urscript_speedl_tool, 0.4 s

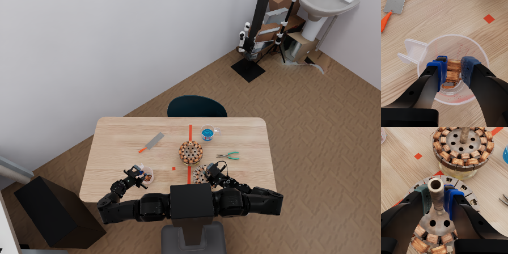R 55 1197 384, -58 57 57, 70 0 71, 14. L -297 1264 396, 46 63 63, 81 0 -59, 18. Camera 1370, -2 88 48, 100 2 0

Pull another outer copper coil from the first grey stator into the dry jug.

speedl(in_tool([0.000, 0.000, 0.000, 0.00, 0.00, 0.00]), a=5) # right
rq_move(255) # right
speedl(in_tool([0.031, 0.028, -0.004, 0.00, 0.02, 0.00]), a=5) # left
rq_move(173) # left
